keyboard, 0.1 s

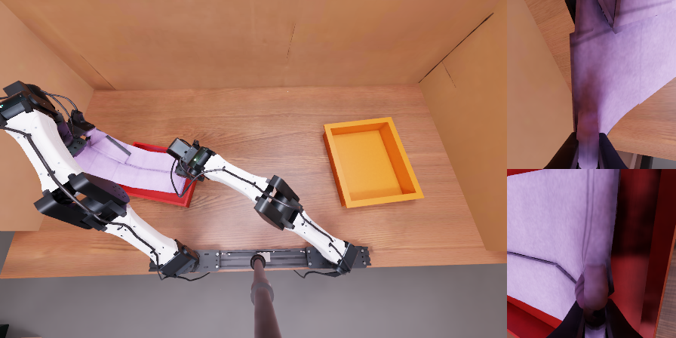R -259 741 244, -50 86 10, 84 51 -18, 11. L -581 578 253, -48 87 -10, 83 40 -39, 12. Camera 796, 0 94 33, 100 0 0

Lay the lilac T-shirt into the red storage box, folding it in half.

R> z15 L> x12
